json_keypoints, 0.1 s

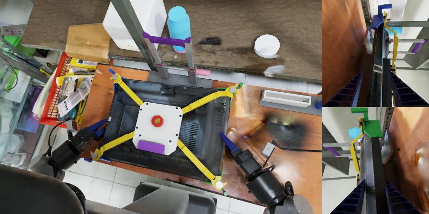R 282 -215 81, 75 66 -8, -6 -6 -100, 40. L 268 217 76, 80 -58 -11, 9 -7 99, 55. Camera 179 -173 854, 22 23 -95, 18 -96 -20
{"right": {"points": [192.3, -293.5, 90.8, 283.9, -212.8, 111.4, 280.5, -216.2, 51.3]}, "left": {"points": [171.3, 286.9, 89.5, 271.2, 214.4, 113.2, 264.5, 219.6, 38.8]}}

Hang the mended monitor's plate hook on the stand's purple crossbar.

{"right": {"points": [192.1, -293.4, 91.1, 282.6, -213.9, 91.4, 281.4, -215.1, 71.5]}, "left": {"points": [178.6, 282.5, 89.4, 278.4, 210.0, 113.9, 272.0, 215.1, 38.9]}}
